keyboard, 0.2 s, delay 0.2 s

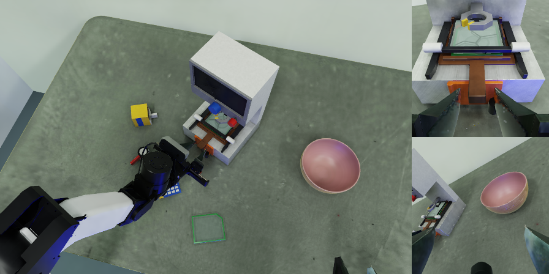R 268 587 6, 0 30 95, 83 54 -17, 88. L -24 724 299, 56 44 71, 78 0 -62, 34. Camera 787, -1 91 42, 100 1 0

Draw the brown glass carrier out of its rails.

-
